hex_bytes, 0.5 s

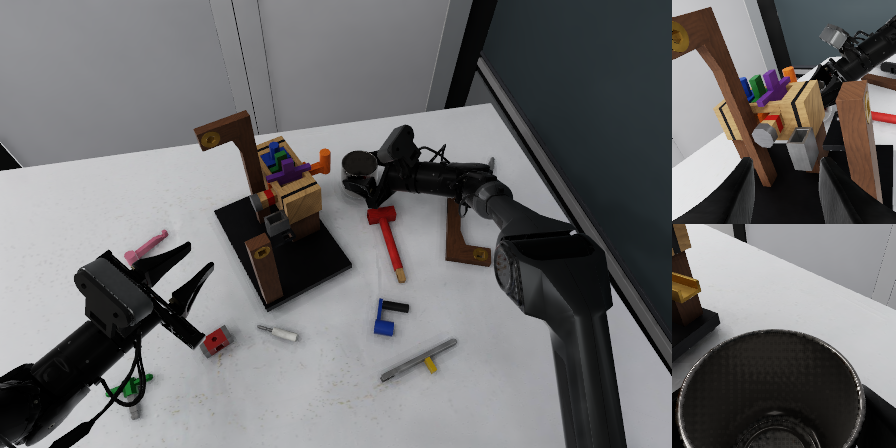R 46 592 550, -81 36 46, 49 0 87, 74. L -188 470 274, 57 10 82, 77 27 -57, 35. Camera 646, 0 81 58, 100 0 0

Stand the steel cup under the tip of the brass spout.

7FD80380C8017F6803ADB91C8DC6079277FF695ADF
